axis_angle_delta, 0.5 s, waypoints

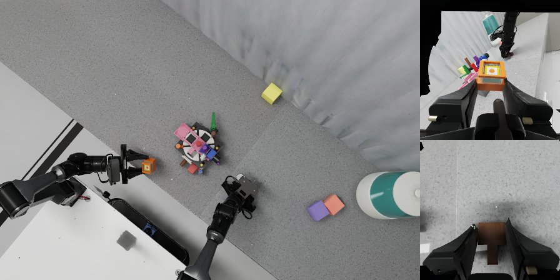R 413 -239 20, 57 -4 -82, -7 -100 -1, 45. L 256 94 109, 62 -78 -11, -70 -49 -53, 43. Camera 274 -165 1503, 13 9 -99, 61 -79 1

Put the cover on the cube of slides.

right position: -2.6 4.3 4.4; rotation: -0.31 0.07 0.95 19.4; gripper: 0.0
left position: 0.0 0.0 0.0; rotation: -0.04 0.54 -0.84 0.1; gripper: 0.0
